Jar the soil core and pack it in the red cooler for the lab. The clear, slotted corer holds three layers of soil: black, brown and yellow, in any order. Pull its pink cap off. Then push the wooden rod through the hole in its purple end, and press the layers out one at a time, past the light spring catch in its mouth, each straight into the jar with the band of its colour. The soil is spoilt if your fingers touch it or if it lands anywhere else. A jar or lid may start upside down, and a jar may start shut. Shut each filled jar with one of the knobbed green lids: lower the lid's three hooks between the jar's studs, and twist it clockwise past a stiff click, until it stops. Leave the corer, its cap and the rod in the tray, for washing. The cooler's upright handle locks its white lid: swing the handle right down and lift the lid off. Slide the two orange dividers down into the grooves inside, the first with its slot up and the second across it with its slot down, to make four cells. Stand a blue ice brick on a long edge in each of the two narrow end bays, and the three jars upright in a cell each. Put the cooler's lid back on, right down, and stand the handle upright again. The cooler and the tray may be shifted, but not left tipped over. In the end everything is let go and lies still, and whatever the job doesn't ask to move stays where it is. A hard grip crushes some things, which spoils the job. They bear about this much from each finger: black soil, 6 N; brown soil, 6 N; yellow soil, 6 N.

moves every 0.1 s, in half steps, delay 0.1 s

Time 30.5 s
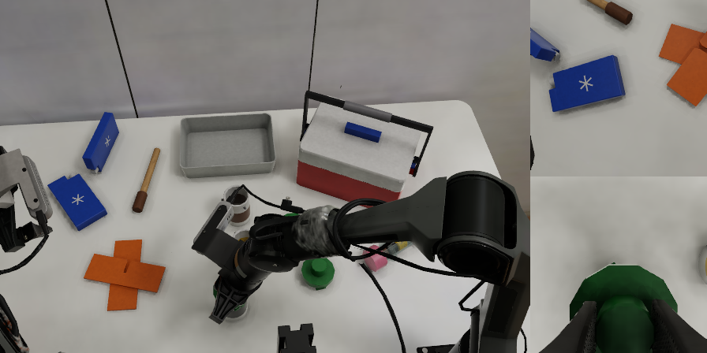C555 R485712340470594516546499589027 L411678360527583548545533417100

R500504500
R500504500
R500504500
R500504500 L512512497499502514471
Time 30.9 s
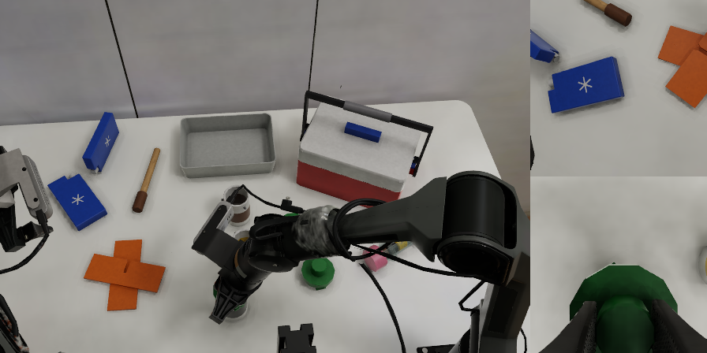C555 R485712340470594516546499589027 L411678360527583548546533417100

R500504500 L527522492499506528471
R500504500 L533532487502510540485
R500504500 L534536485506512545500
R500504500 L531536487512514543500
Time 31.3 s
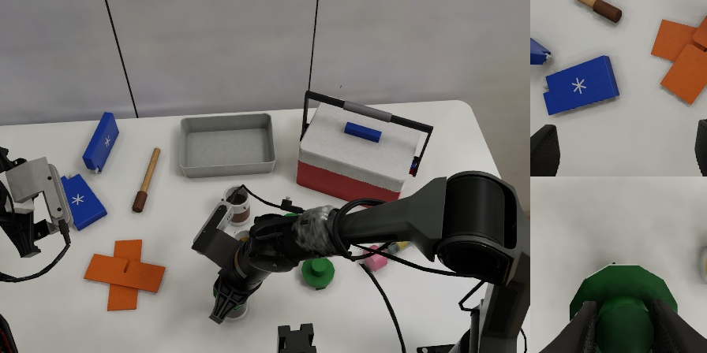C555 R485712340470594516546499589027 L417682359517587546535538415072

R500504500 L533534489516516542500
R500504500 L533532489523520538500
R500504500 L535530491527522535500
R502504500 L537530493531524529500
